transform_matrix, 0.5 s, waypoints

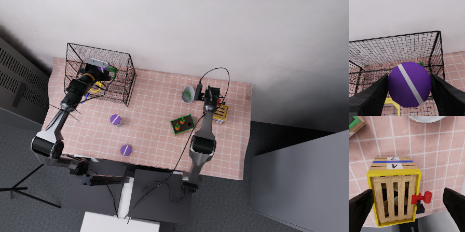R 425 -359 136, 17 -15 -97, 98 -10 18, 99. L 465 216 295, 75 -1 -66, -11 -99 -11, 59. Camera -6 -209 1212, 29 4 -96, 14 -99 1
right matrix: 0.124 0.978 0.168 0.425 0.983 -0.098 -0.153 -0.359 -0.133 0.184 -0.974 0.136; gripper: 0.099
left matrix: 0.646 -0.110 0.755 0.465 -0.157 -0.988 -0.010 0.216 0.747 -0.112 -0.656 0.295; gripper: 0.059

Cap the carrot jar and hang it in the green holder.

right matrix: 0.151 0.983 0.109 0.415 0.982 -0.136 -0.134 -0.358 -0.117 0.127 -0.985 0.126; gripper: 0.100
left matrix: 0.674 -0.066 0.736 0.449 -0.059 -0.998 -0.036 0.214 0.737 -0.020 -0.676 0.301; gripper: 0.017
